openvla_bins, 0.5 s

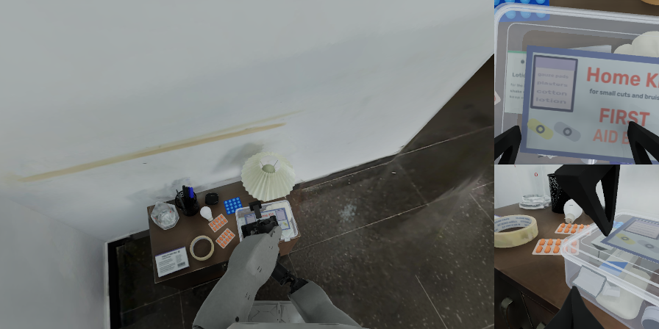R 26 340 950, -76 -48 44, 64 -66 39, 0. L 44 251 956, -9 19 98, 96 -25 14, 89. Base. Camera 1020, -1 -51 -86

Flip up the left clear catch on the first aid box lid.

133 128 122 130 126 128 0 128 128 128 128 128 128 252 128 128 128
